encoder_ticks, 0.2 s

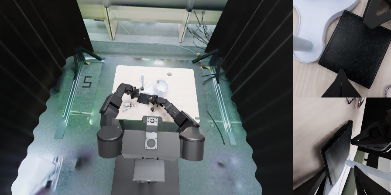R joints -33 14 54 -53 71 -4 -28, 518 9 29, 43 81 -40, 8 40 91, 45. L joints 48 -13 -38 36 7 -63 -27, 542 105 25, 12 -49 -86, -97 -23 -1, 0. Camera -183 31 1300, 49 0 -87, 4 -100 2
1669,2205,2666,1442,2851,2004,1732,45,2591,1897,1614,2463,2130,1337,1737,0

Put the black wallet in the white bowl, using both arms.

1669,2205,2667,1433,2850,2025,1737,45,2590,1896,1614,2463,2131,1337,1738,0
